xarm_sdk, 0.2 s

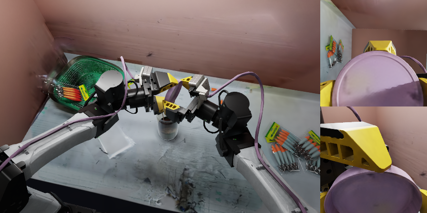R 389 -4 307, 41 91 -2, 91 -41 -2, 88. L 393 4 302, 41 -91 -5, 6 -3 100, 88. Camera 59 -28 799, 49 10 -87, 20 -98 0
right.set_servo_cartesian([389.1, -3.6, 306.6, -140.5, -88.1, 26.6])
right.set_gripper_position(791)
left.set_servo_cartesian([392.5, 3.7, 302.1, 92.9, 2.5, 24.4])
left.set_gripper_position(788)

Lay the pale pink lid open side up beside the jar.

right.set_gripper_position(420)
left.set_servo_cartesian([392.3, 3.7, 302.2, 92.9, 2.4, 24.4])
left.set_gripper_position(459)
